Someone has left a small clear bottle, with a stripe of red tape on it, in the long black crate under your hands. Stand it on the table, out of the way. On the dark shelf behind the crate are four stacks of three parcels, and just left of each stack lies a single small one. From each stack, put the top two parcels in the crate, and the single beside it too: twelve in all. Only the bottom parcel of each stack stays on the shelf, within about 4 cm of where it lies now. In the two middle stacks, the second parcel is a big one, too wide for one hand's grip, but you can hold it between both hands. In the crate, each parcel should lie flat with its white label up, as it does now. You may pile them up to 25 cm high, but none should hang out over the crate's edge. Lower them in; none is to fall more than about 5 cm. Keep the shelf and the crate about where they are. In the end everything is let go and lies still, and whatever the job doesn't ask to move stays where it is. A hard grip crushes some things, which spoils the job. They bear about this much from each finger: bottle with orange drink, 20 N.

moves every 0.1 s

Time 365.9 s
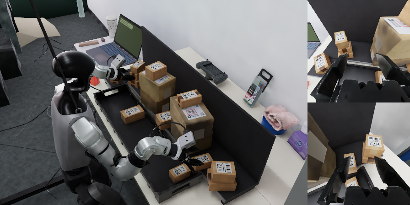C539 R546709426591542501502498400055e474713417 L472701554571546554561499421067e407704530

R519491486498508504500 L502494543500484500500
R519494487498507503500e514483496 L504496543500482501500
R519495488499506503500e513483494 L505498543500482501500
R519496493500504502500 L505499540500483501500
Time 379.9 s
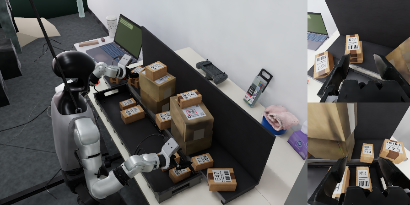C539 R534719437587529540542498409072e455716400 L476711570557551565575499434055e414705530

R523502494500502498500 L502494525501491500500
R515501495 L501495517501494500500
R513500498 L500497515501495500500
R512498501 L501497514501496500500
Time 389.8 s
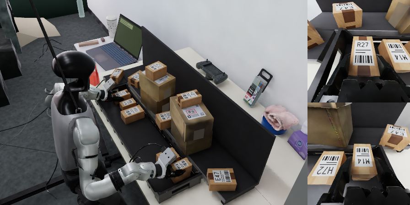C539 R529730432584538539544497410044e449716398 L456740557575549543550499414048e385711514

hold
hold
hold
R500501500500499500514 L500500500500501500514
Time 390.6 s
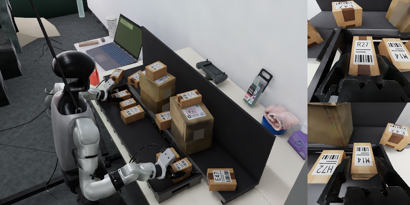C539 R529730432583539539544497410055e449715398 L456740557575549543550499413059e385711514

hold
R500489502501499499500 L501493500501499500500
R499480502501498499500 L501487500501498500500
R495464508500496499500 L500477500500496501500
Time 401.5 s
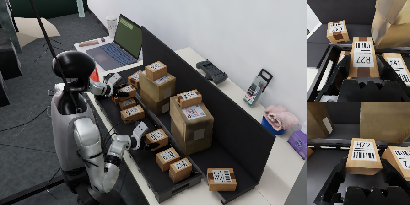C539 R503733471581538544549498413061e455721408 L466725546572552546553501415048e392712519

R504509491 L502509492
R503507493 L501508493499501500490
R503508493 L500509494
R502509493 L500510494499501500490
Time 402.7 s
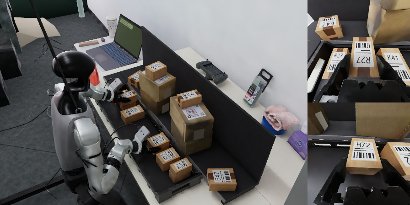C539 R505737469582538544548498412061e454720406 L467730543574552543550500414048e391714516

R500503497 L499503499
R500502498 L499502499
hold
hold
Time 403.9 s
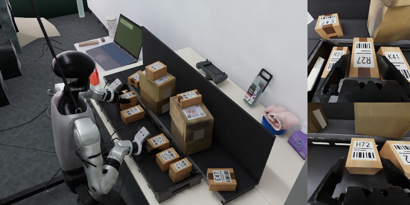C539 R505738468582538543548497412071e454720406 L466731543573552543551500414059e392714516

R502489502 L504490501
R504480503 L507481503
R509463505 L510465502502504496500
R512451505500499498500 L510456501503507493500
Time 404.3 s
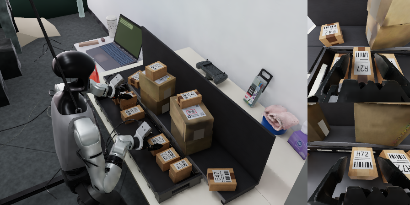C539 R507728470582536543547497412071e458719408 L469722544576549542548500412059e395712520

R513444504503496495500 L510449497505509489500
R512445502504494492500 L511447493505511487500
R513444500506494490500 L511446489506510486500
R513443500508494489500 L512446487506509485500
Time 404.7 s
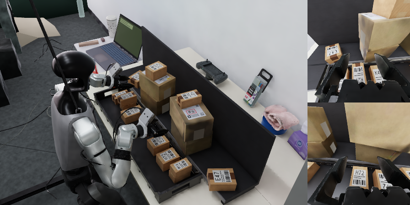C539 R512708471583525551553497415071e468715410 L473703541588533535537500407059e397708525

R515442498508497490500 L514447485504504486500
R516442497507499491500 L515449486504500487500
R518443497505504494500 L519453485503495491500
R520446496503508497500 L522460486501491494500
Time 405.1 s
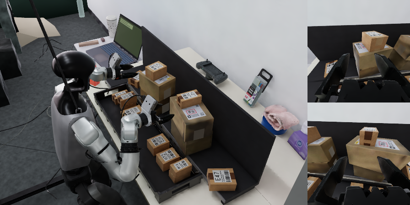C539 R516686471585510553553498415071e478707413 L479682536592514538538501408059e408703530

R525451500501512500500 L529467489499487498500
R530457502499515503500 L534477495498484501500
R531473506497514504500 L534489500498485503500
R529487508497511505500 L529500503498487504500
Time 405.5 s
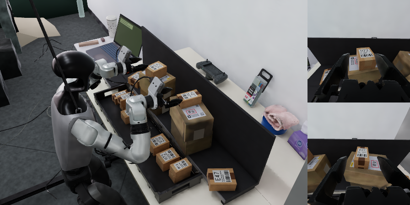C539 R525671473591509540541498409071e488695423 L491671531586511550551499414059e428694532

R525495508498508504500 L523501507499489503500
R518495504499506502500 L514499506500492501500
R514497504499504501500 L512499506500494500500
R513498504500503500500 L511499504500495500500
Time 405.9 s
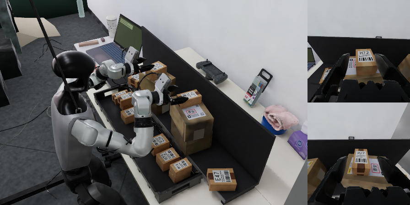C539 R530671475593513534535497406071e490693427 L496672533581513557558500418059e434693530

R513497505 L512497503500496499500
R511496504501503500500 L510497503500497499500
R510495504 L509497503501497499500
R509495504 L509497502
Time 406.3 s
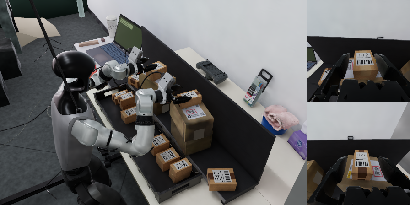C539 R534672477594514532533497406071e490692429 L500673533579513560561501420059e437693529

R510495503501502499500 L510497502500497499500
R509494503 L509496502
R506494502 L506496501
R503494501 L503496501
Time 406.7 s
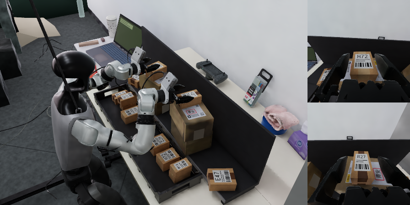C539 R536673478594514531532496405071e490692430 L502673534578514562562500422059e439692528

R502493500 L502495500
R502493500 L501495500
R502493500 L501495500
R502493500 L501495500
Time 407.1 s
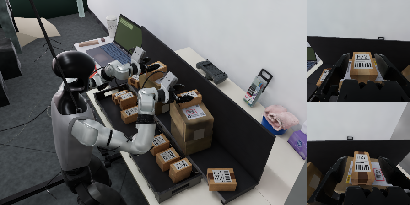C539 R536672478594514531532497405071e490692430 L502673534578513562562500422059e439692528

R501495500 L501496500
R501497499 L501498500
R500498499
hold
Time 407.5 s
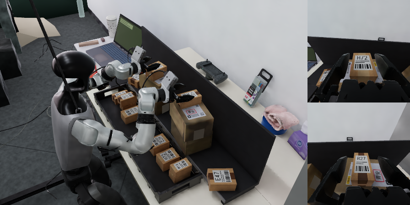C539 R536671478594513531532497405071e490691430 L502672534577513562563500422059e439692527

hold
hold
hold
R501508501 L498508498500500500522
R502514501500501501500 L497515497500499500522
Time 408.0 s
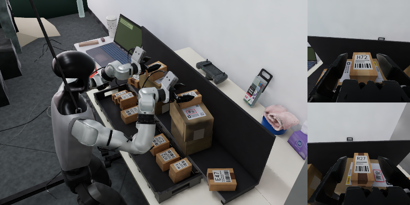C539 R536672478594513531531498405071e490692430 L502673534577513562563500422074e439693527

R503518501 L496517496500499500512
R501512502 L498510497
R501510501 L498508498
R501510501 L498509499
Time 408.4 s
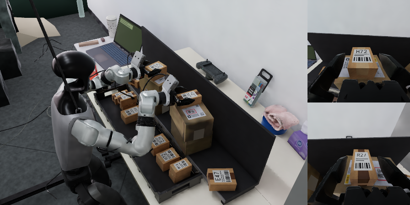C539 R537676478594514530531498405071e489694429 L501678533577513563563500422081e438696527

R501512501 L497510499
R500510501 L497509498
R500510501 L498508497
R501510501 L498508497500499500500e500511494
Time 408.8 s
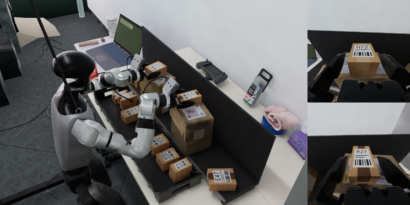C539 R537679478594514530531498405071e488696429 L501681532577513563563500423081e436698526

R501509502 L498508498e501511493
R500506501 L498505500
R500504500 L498501503
R500504500
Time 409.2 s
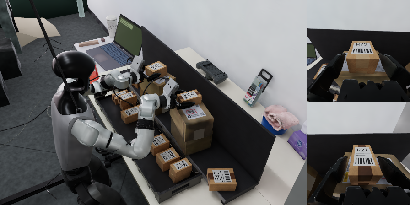C539 R538680478594513530531498405071e488697429 L500682532576513563564499423081e437701525

R500504500
R500503500
R500503500
hold
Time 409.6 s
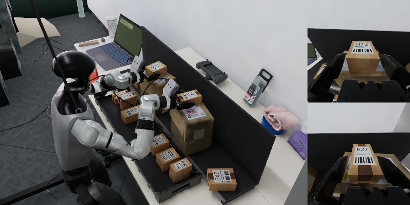C539 R538681478594514530531498405071e488697428 L500682532576513563564500423081e436701525

hold
hold
hold
R499500500500500500467 L500500500500500500469
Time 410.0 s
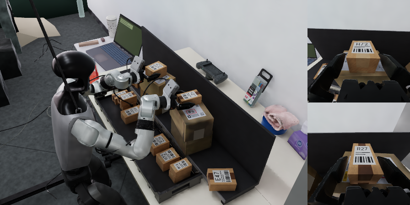C539 R538681478594514530531498405065e488697428 L500682532576513563564500423074e436701525

R499500500500500500467 L500500500500500500469
R500500500500500500480 L500500500500500500482
R500500500500500500491 L500500500500500501490
R500500500500500500491 L500500500500500500490
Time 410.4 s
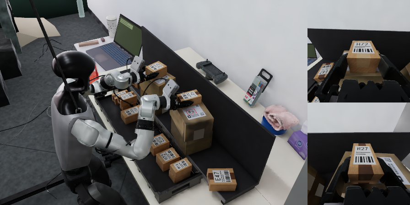C539 R538681478594514530531498405048e488697428 L500682532576513563564500423060e436701525

R500500500500500500491 L500500499500500500491
R500495500 L500495499
R500491500 L500491500
R500483500 L500484499
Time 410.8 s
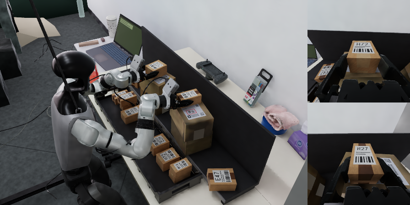C539 R537679479594514531531498405048e488696429 L500680532576512564564500423060e437700525

R501478499 L500480500
R501484499 L500486501
R501493498 L500495501
R501498498
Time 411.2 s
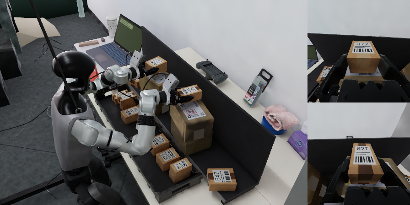C539 R537675479594514531532498405048e489693430 L500676532576512564564500423060e439697525

R501497499
R501497499
R501497499
R501498499
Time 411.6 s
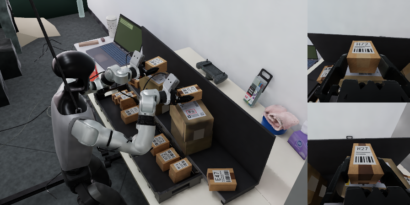C539 R537675479594514531531498405048e489693430 L500676532576513564564500423060e439697525

hold
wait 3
R491500490500495500490 L491499510
R481500481500490500490 L482497519
R473499476500484500490 L475498524
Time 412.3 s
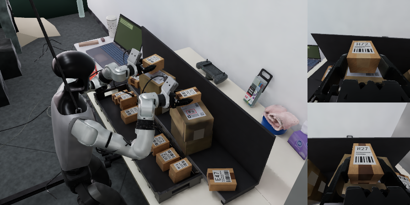C539 R535675473592514536536497407048e488694424 L496675537575513565566501425060e435697528

R470497478501480500490 L474499521
R471497477501479500490 L473501520
R471498477501478500490 L472501518
R471498476501478500490 L472505517
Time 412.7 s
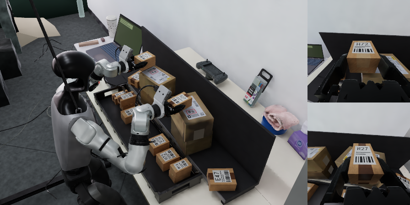C539 R526675464581515557558497418048e483696408 L486677546575514565565501424060e423698532

R471498475502478500490 L471507516500501499490
R473501474502480499490 L472510515
R475504473501482499490 L472510514
R481512472501487498490 L472512513
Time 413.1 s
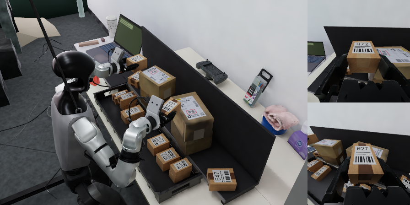C539 R516676457564514576577499436048e474700399 L476683551576516563564500423060e409702532

R484519473500489499490 L472513513501499497490
R490528477499494500490e464522487 L474516511502500497490
R494531482e460519487 L475518509502501497490
R497533489500501498490 L477520508502501497490
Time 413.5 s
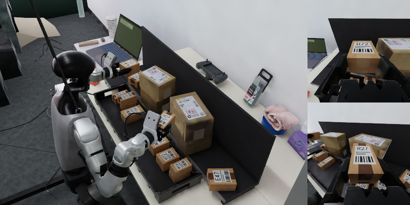C539 R513686449558515580581501442048e462708396 L467692555576517562564499423060e396707525

R500533494500504497490 L478521507503502497490
R502536498499508498490 L480523505503503498490
R503538500499510499490 L481524504503503499490
R503539502499512500490 L483526503503504499490
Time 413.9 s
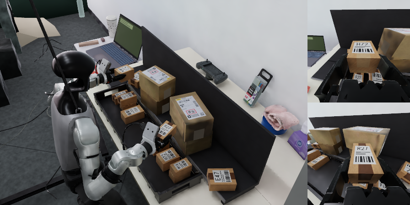C539 R514699448566513574574500433048e450716399 L459702556578515560561498421060e386711515

R504539502498514500490 L484530502503504499490
R504539504498515499490 L486532500503505500490
R504539505498516499490 L487533498502505500490
R501527504498510500490e483503506 L492521497502504500490
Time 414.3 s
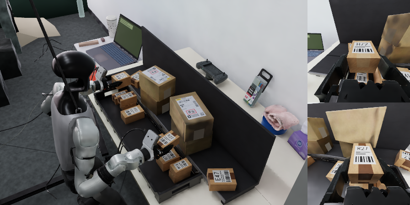C539 R516711448579513559560499420048e441721404 L455713557581514557558498418060e382713507

R499524505498508500490e486501504 L493520497501503500490
R498524504499508500490 L494521496501503501490
R499526504500509501490 L492525497500503501490
R497517503500505501490 L494516496
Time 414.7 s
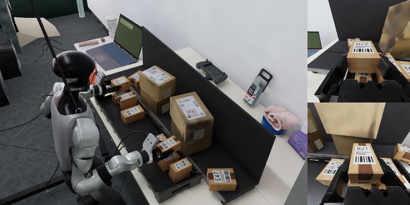C539 R517718448585513550551498414048e438722407 L453720557583513555555498417060e381714504

R496514503500503501490 L495513496
R496513502500503501490 L496513496
R496515502500503501490 L496514496
R495513502500503501490 L496512496501502501490
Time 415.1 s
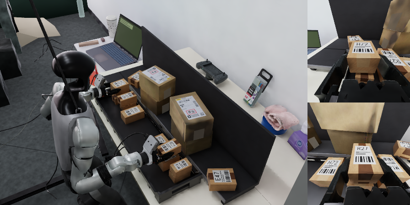C539 R518722448588513546547498412048e436722409 L452724557583513554555498416060e382715503

R495512502 L497510496
R495511503500502501490 L497510496
R495511502500502501490 L497510496
R495510503 L497509496
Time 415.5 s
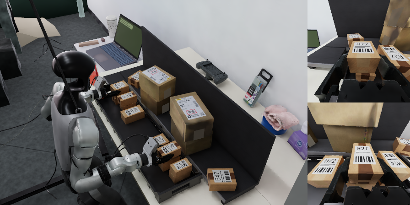C539 R518725448589513543544498410048e435723411 L452727557584512553554499416060e382716502

R495507502 L498506496
R494505502 L498504495
R494502503 L498504495
R494502503 L498504495
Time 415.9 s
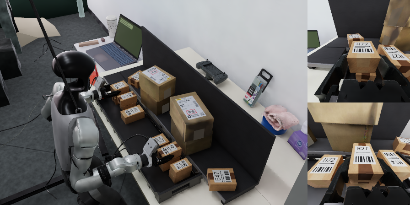C539 R518726448589513543544498410048e435723411 L452727557584512553554499416060e383716502

R494502503 L498504495
R494502503 L497504495
R495501502 L498503496
R497501501 L499503497
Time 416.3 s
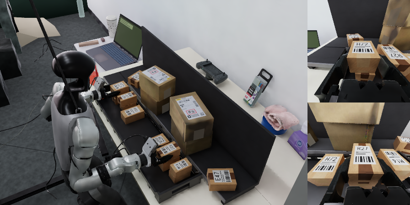C539 R517726449589513543544498410048e434723411 L452727557584511553553499416060e382716501

R498501501 L500503498
L499502499
L499502499
L499502500
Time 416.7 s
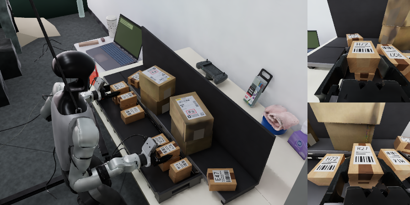C539 R516726449589513544544498410048e434723411 L452727556584512553553499415060e382716501

L500502500
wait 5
R500501500500501500514 L500501500499501501514
R500501500500501500513 L500501500499501501513
R501500499500501500509 L500497501501500499508
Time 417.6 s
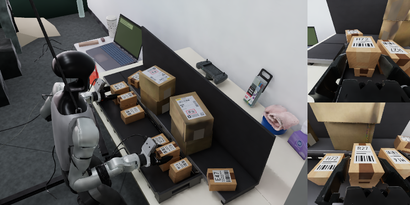C539 R516727449589514543544499410059e434723411 L451730556584516552553499415071e382716501

L501492502502500497500
L500492502502500498500
L500496502
R502490501500498499500 L500492501
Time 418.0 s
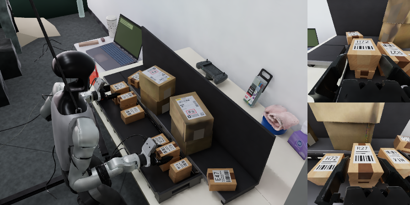C539 R516727449589514543543498410059e434723411 L451728556584514552553499415071e382715502

R504480503501495498500 L500489501
R504464511503490497500 L501481501499500502500
R503455517504486496500 L502477501498500504500
R498455527504483496500 L505474498497500505500
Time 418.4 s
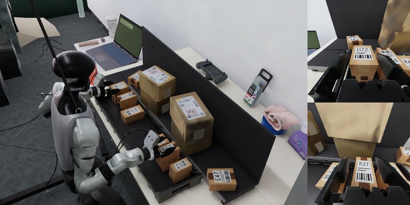C539 R518714453584508554554498416059e441723409 L452721557584516551552500415071e380713505

R494460533504482497500 L506475497496500505500
R490470536503483498500 L509476494496501505500
R488477536502484499500 L510478492496502505500
R487485535500486500500 L513481490497503504500
